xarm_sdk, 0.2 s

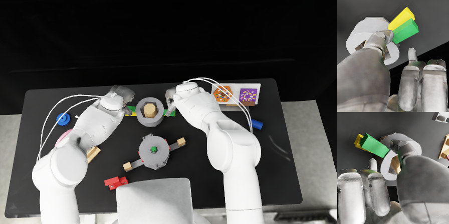R 595 -78 92, -27 18 -95, -93 21 30, 39, tips -58 -67 199, -53 -115 198, -30 -76 98, -10 -80 91, 9 -86 81. L 632 94 93, 4 0 -100, 100 -8 4, 40, tips -49 71 195, -48 121 195, -25 80 97, -5 82 92, 13 87 82. Camera 69 -34 1240, 41 -3 -91, -10 -99 -2
right.set_servo_cartesian([594.6, -78.1, 92.2, 162.3, 6.4, -104.7])
right.set_gripper_position(347)
right.move_thumb(-58.4, -67.0, 199.5)
right.move_index(-53.4, -114.8, 198.3)
right.move_middle(-30.0, -75.9, 98.0)
right.move_ring(-9.8, -79.9, 91.5)
right.move_little(9.1, -86.0, 81.1)
left.set_servo_cartesian([631.8, 93.8, 92.8, 177.5, -0.1, 85.4])
left.set_gripper_position(345)
left.move_thumb(-48.7, 71.5, 194.6)
left.move_index(-47.5, 120.7, 195.1)
left.move_middle(-24.8, 79.9, 96.5)
left.move_ring(-5.0, 82.0, 91.7)
left.move_little(13.4, 87.2, 81.7)

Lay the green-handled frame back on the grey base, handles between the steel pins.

right.set_servo_cartesian([594.9, -78.2, 87.0, 162.4, 6.4, -104.6])
right.set_gripper_position(372)
right.move_thumb(-58.4, -67.2, 199.5)
right.move_index(-53.3, -114.5, 198.2)
right.move_middle(-30.0, -75.8, 98.1)
left.set_servo_cartesian([632.1, 94.4, 87.5, 177.3, -0.2, 85.6])
left.set_gripper_position(365)
left.move_thumb(-48.7, 71.7, 194.5)
left.move_index(-47.3, 120.2, 194.9)
